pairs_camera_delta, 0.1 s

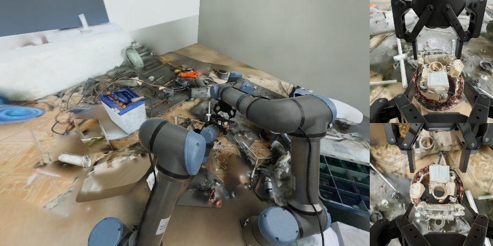R 254 -23 1129, -15 85 51, -89 -34 31, 83. L 224 23 1090, 38 -14 92, 89 34 -32, 83. Camera 894, 1 -68 -73

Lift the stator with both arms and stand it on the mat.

R: grip=-40 | L: position x=+0 y=+0 z=+0 rotation rx=+0.1 ry=+0.0 rz=-0.1 grip=-41
